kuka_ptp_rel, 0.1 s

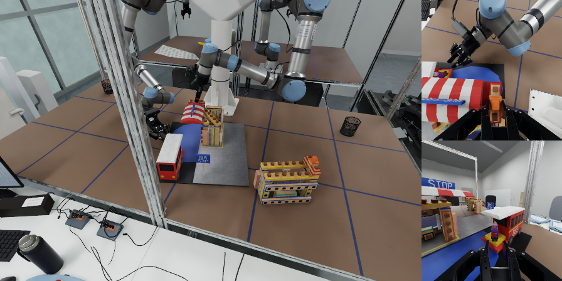R joints 35 -63 84 -177 -88 203, 591 -153 82, 54 81 -23, 83 -55 0, 38. L joints -23 -140 -106 -84 -106 -2, 343 -53 220, 6 -25 -97, -98 -21 -1, 31. Camera 1442 365 842, -75 -23 -62, -29 96 0

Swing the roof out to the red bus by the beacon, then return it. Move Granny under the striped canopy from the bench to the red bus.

R: GRIP(38.2)
L: PTP_REL {A1 0.33, A2 1.09, A3 -1.32, A4 0.18, A5 0.28, A6 -0.17}
L: GRIP(0.0)
